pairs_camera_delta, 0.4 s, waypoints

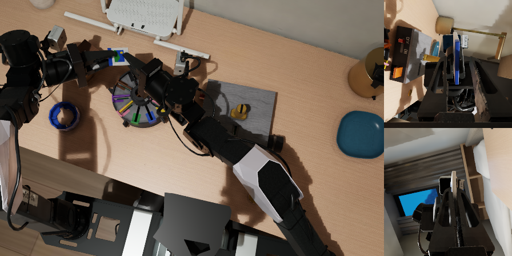R -146 -158 774, -73 -67 15, -18 39 90, 4. L -184 -156 763, 90 -31 31, 18 -38 -91, 25. Camera 929, 0 -22 -98

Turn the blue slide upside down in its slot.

R: position x=+0 y=+0 z=+0 rotation rx=-0.1 ry=+0.2 rz=+0.0 grip=-4 | L: position x=+0 y=+0 z=+1 rotation rx=-0.1 ry=+0.0 rz=-0.1 grip=-25
